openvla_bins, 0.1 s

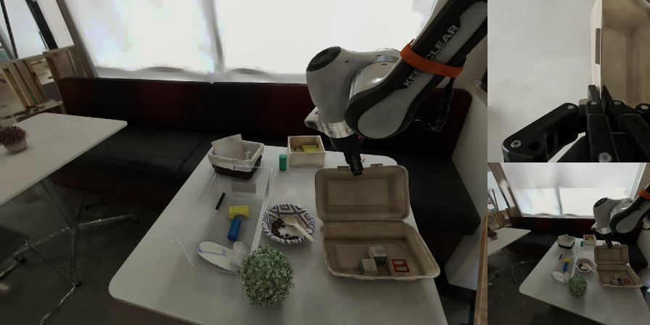R 308 22 693, 46 64 62, -5 72 -70, 6. Camera 589, -8 -82 -56

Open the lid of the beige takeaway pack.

127 128 121 139 128 126 1
